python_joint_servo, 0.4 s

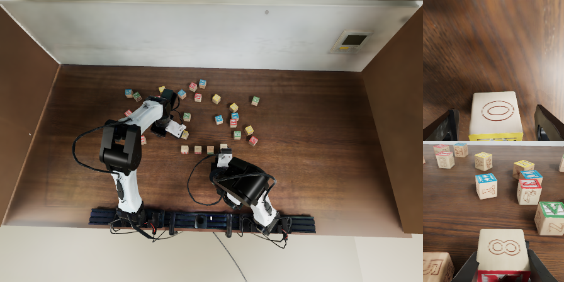R joints 53 117 13 81 49 17, 290 -81 48, 97 3 -25, 4 -100 1, 30. L joints -13 121 84 -53 -14 94, 385 209 22, 5 24 -97, -97 26 2, 56. Camera -9 -43 933, 36 2 -93, 4 -100 0
right.servo_j([0.917, 2.044, 0.234, 1.410, 0.860, 0.300])
right.gripper.move(0.030)
left.servo_j([-0.226, 2.103, 1.459, -0.917, -0.251, 1.645])
left.gripper.move(0.056)

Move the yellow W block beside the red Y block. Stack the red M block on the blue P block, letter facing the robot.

right.servo_j([0.913, 2.057, 0.237, 1.421, 0.857, 0.297])
right.gripper.move(0.044)
left.gripper.move(0.020)
